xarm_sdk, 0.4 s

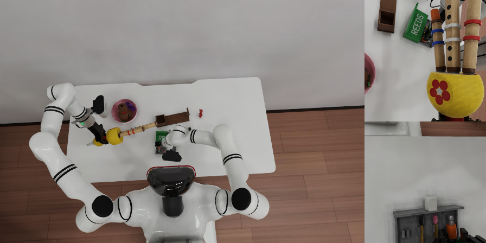R 295 79 40, 5 34 -94, 8 94 34, 24. L 300 316 266, -31 -20 -93, -93 -15 34, 30. Camera 42 -31 1300, 30 -2 -95, -6 -100 0
right.set_servo_cartesian([294.8, 78.6, 40.1, 159.9, 1.1, 174.6])
right.set_gripper_position(328)
left.set_servo_cartesian([300.4, 315.9, 266.3, 159.7, -8.2, -77.8])
left.set_gripper_position(411)

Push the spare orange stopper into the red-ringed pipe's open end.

right.set_servo_cartesian([296.4, 83.1, 29.3, 159.8, 1.0, 174.2])
right.set_gripper_position(307)
left.set_servo_cartesian([300.3, 316.0, 266.4, 159.7, -8.1, -77.7])
left.set_gripper_position(0)
